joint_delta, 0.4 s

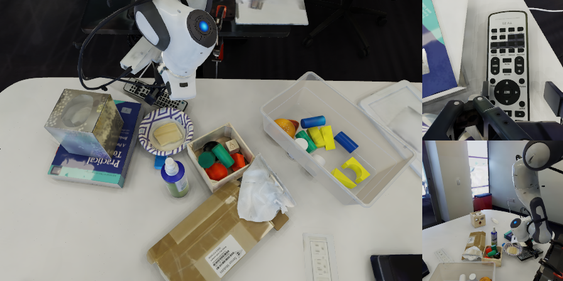R joints 24 51 -25 -141 -42 171 -17, 315 -99 26, -21 -45 -87, -89 45 -2, 66. Camera 810 64 687, -45 0 -89, 1 100 0

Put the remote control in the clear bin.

R497515502512501501500499
